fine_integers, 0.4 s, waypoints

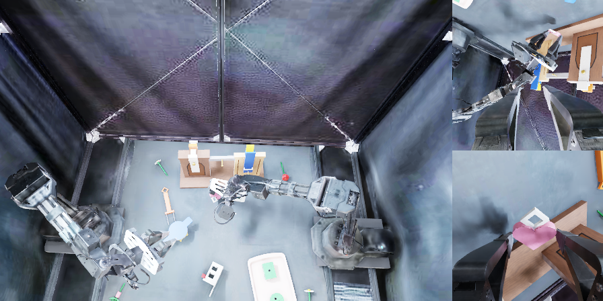R 155 10 70, 7 49 -87, 18 85 49, 49. L -65 135 298, 47 -60 -65, 62 74 -24, 26. Camera -240 -37 1267, 44 1 -90, 4 -100 1
15459,1020,6957,2990,30012,7939,4854,-6450,13483,29765,6821,22575,-6319,2567

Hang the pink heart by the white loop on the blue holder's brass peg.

15761,-2177,7511,13242,27212,11843,440,-6395,13526,29789,6795,22571,-6348,2632
